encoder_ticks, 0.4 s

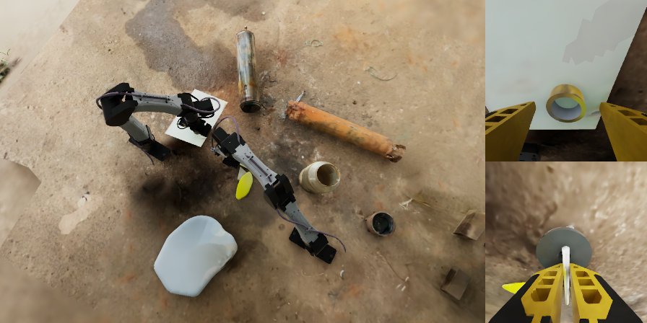R joints 73 152 144 -84 0 -19, 142 42 28, -1 -3 -100, 100 5 -1, 7. L joints -39 90 47 -49 0 -46, 183 283 23, -1 2 -100, 11 -99 -2, 87. Camera -76 -133 1139, 20 13 -97, 52 -86 0
2884,3775,3686,1091,2053,1827,7,1599,3068,2584,1495,2050,1530,87

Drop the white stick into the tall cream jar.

2884,3790,3719,1074,2053,1827,0,1599,3068,2584,1495,2050,1530,90
